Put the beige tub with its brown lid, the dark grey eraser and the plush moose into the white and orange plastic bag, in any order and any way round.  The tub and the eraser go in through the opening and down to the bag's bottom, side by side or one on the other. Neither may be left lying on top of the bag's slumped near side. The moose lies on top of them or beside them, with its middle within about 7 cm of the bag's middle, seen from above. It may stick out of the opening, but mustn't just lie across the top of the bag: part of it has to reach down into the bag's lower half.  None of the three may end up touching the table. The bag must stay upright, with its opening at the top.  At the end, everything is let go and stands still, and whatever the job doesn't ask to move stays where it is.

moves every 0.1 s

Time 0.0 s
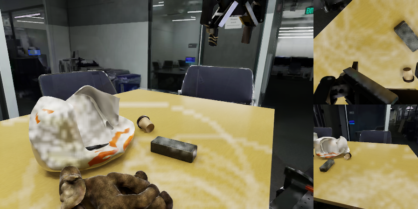C515 R542498369503598521406510468084e633433281

R494514500499496500500
R488528500498491500500
R482540500496487499500
R484535499496489499500
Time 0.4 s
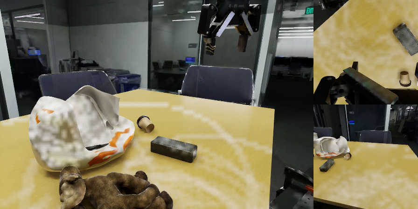C515 R540505370503598520408511461084e632432283

R481537499496487500500
R478538499495485500500
R477540498495483500500
R476543497494481500500
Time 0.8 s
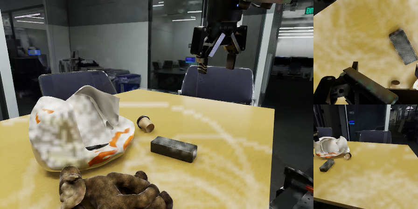C515 R536515370502599517415510448084e629428290

R475545497494480500500
R477541497494482500500
R477542497493482500500
R477543497493481500500
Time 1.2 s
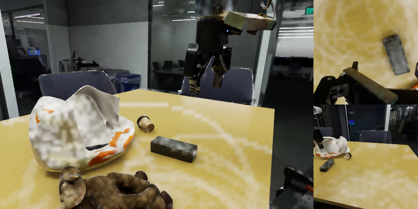C515 R530528370500599512426509433084e623424298

R478540498494482501500
R478542498494482501500
R478543498493482500500
R479542498493483500500
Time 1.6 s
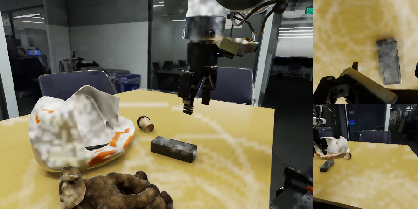C515 R526540369500600507439506421084e616421307

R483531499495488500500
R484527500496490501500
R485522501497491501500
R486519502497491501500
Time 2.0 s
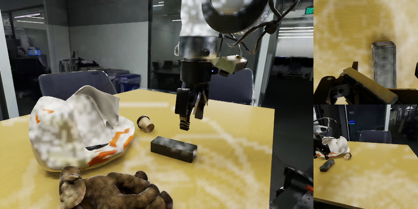C515 R523549369500600503447503415084e609420314

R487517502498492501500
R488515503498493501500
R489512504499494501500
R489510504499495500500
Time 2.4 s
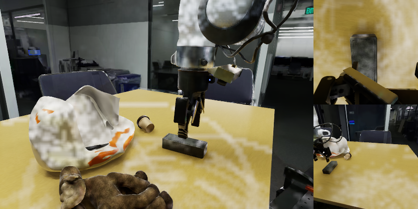C515 R522554368499600501452501412084e605421318

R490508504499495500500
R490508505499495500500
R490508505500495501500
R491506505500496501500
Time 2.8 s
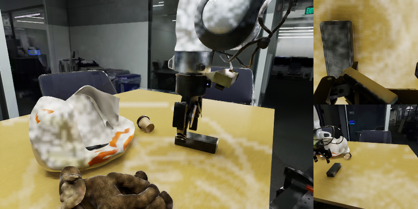C515 R521557368499600500455499411084e603421321

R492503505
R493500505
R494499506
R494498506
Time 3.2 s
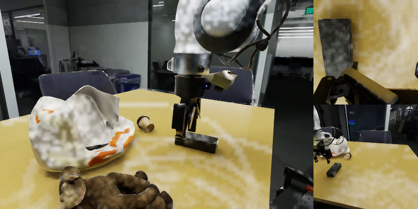C515 R520558368499600500456499410084e602421322

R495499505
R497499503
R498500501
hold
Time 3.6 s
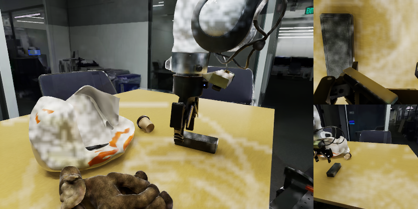C515 R519557369499600500457499410084e601421323

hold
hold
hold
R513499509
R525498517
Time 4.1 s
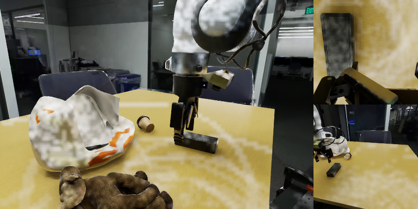C515 R519557370499600500457499410084e602421323

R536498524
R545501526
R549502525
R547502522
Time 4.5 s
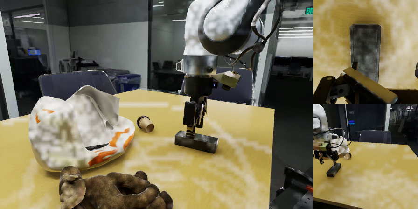C515 R529559379500600499457499410084e603421324

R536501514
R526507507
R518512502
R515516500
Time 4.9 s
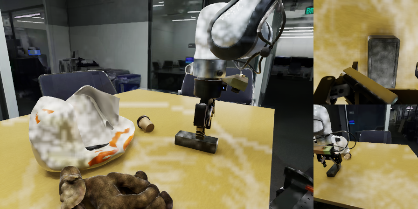C515 R535561383499600499457499410084e604421324

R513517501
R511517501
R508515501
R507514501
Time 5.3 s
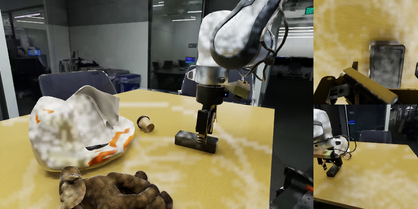C515 R537566383499600500457499410084e602421327

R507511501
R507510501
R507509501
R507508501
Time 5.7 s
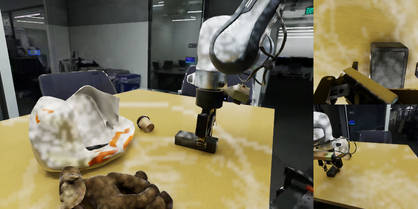C515 R537568383499600499458499409084e601421329

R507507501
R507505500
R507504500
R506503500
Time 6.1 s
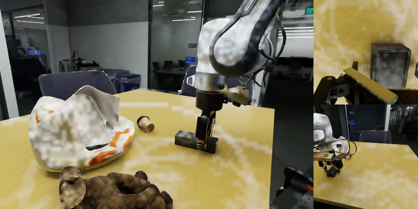C515 R537570383499600499458499409084e600422330

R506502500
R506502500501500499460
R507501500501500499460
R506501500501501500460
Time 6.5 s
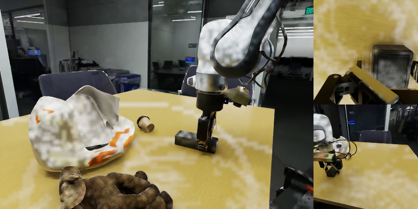C515 R538570383499600500458499409069e600422330

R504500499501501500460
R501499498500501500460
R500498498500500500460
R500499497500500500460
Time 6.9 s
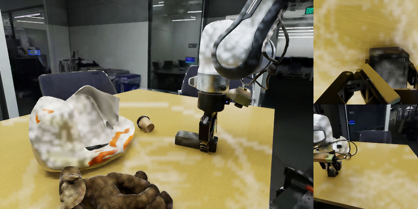C515 R538570383499600500458500409049e600422330

R500499498500500500460
R500499498500501500460
hold
hold
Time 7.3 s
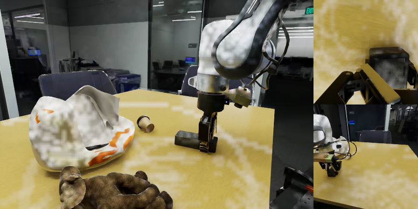C515 R538570383499600500458500409049e600422330

hold
hold
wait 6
R486482501500492500490
R473466502500485500490
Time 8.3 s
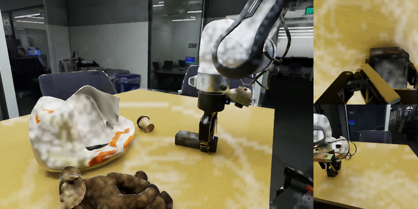C515 R538569383499600501460500409049e601421329

R459455503500478500490
R450450504499474500490
R447454504499473500490
R448460504498472499490
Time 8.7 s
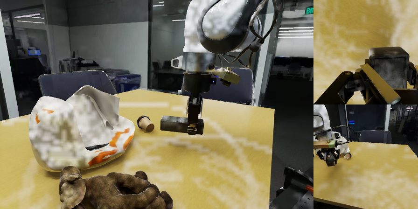C515 R525555383498600502481501402049e603421325

R449466505498472499490
R450470506498471498490
R449474507498471498490
R449477508498471498490
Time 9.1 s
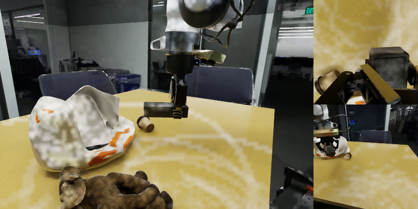C515 R512544383497600502508502400049e601421325

R448479509498471497490
R447480510498471497490
R447481510498472497490
R446482511498472498490
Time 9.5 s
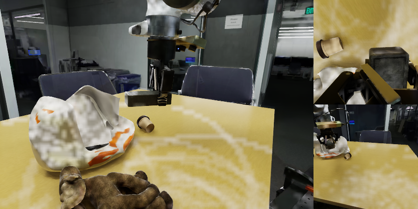C515 R499535384497600501534502406049e597422329

R459490510498479498490
R458491511498479497490
R457491511498478497490
R462494510498481497490
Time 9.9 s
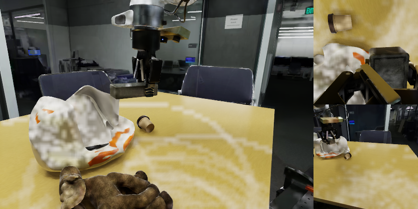C515 R489530384498600501551502414049e592424333

R457493511498480498490
R453494512499479498490
R457496511499481498490
R453498512499481498490
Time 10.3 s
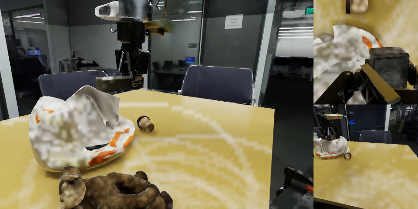C515 R479526385498600501566502424049e587427338

R452500513498481497490
R452501513498481497490
R454503513498483498490
R458505513498486498490
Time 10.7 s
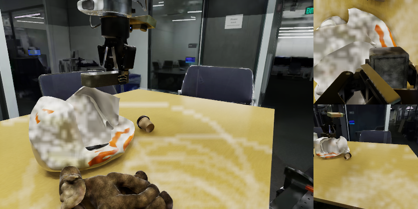C515 R468523386498600500577502436049e580431343

R464507512499488498490
R469507511499490498490
R473508510499491498490
R477508509499492498490
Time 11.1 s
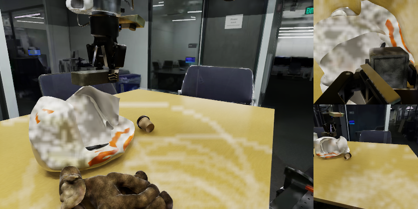C515 R461523387498600500581501442049e575435346

R480508509499493498490
R481508509499494498490
R482508508499494498490
R483509508500494498490
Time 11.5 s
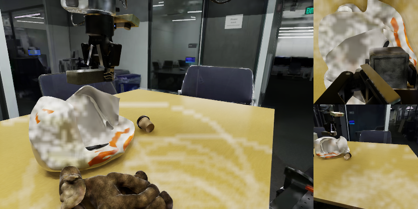C515 R458522388498600499584501445049e572437348

R486510508500495498490
R488510507500496498490
R491510507499497498490
R492510507499497498490
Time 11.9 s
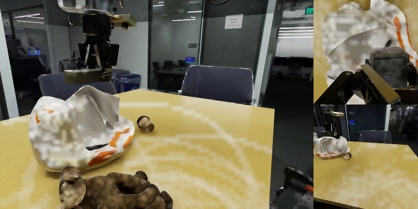C515 R456522388498600500584501446049e571438349

R493510507499497498490
R493510506499497498490
R493509506
R494506504
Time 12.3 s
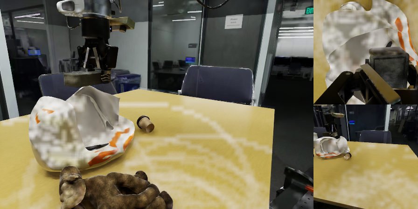C515 R455524389500600499585499448049e569440350

R496503503
R499499501
R501497501
R502496500
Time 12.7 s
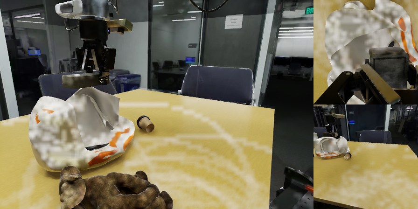C515 R454525390500600498586499449049e567442351

R503498500
R503499500
R503500500
R503500500
R503500500
R503499499
R503499499
R503499499
R503499499
R503500499
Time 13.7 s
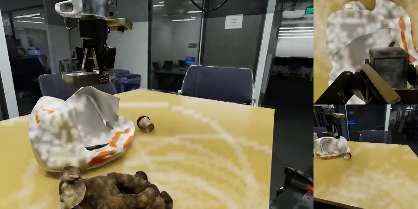C515 R454524390500600499586499448049e567442351

R503500499
R502501499
hold
hold
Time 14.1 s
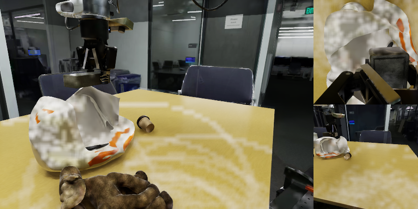C515 R455524389501600499586499449049e568441350

hold
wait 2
R503505497500499501490
R508510494
R508524495
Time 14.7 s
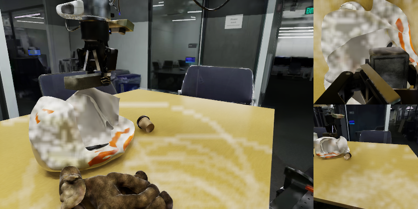C515 R456526389501600499586499449049e568441350

R507536497
R505545499
R503537501
R500539501
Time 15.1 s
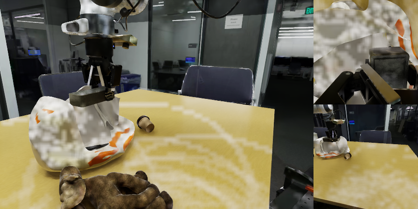C515 R458537388501600499586499449049e569441350

R496541502
R494548502
R493540502
R488539494
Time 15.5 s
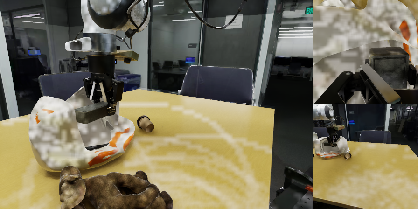C515 R459548387501600499587498450049e567443352

R482537486
R481529485
R481525478
R482520476
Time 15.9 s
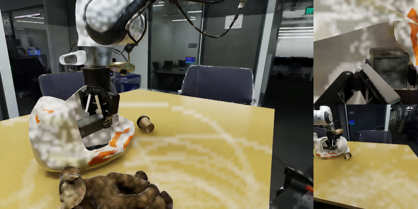C515 R457556382501600498587498450049e564445352

R485514481
R488514483
R491515486
R492515490
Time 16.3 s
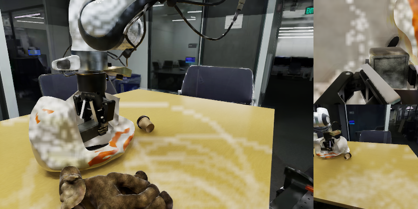C515 R455559377501600499587499450049e563446351

R493516491
R494515492
R494513494
R494513494
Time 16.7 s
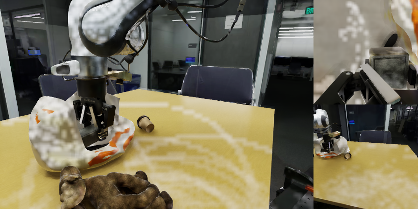C515 R456561375501600499587499450049e562446350

R494513494
R494512494
R494512495
R493511496
